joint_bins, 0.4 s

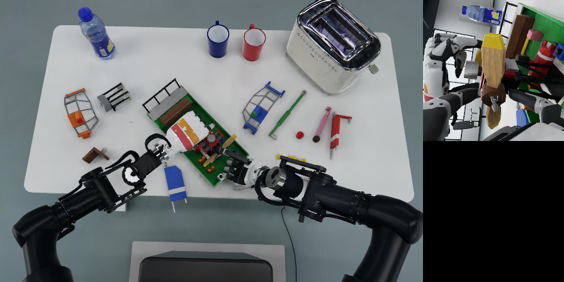R joints 84 -25 -22 89 81 -21 0, 431 -24 108, 52 85 -13, 10 -21 -97, 34, tips -8 103 205, -9 161 209, -16 119 145, -37 123 145, -55 128 144. L joints -53 22 -12 -75 128 15 9, 479 25 112, 33 -31 -89, 61 -66 45, 43, tips -16 113 185, -12 184 187, 1 134 131, 21 141 129, 39 150 128. Camera 182 -12 1023, 29 1 -96, 4 -100 0

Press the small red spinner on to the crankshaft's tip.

128 117 125 139 124 131 129 99 128 128 128 128 128 128 128 128 128 128 128 128 128 128 128 128 128 128 127 128 127 128 0 128 128 128 128 128 128 128 128 128 128 128 128 128 128 128
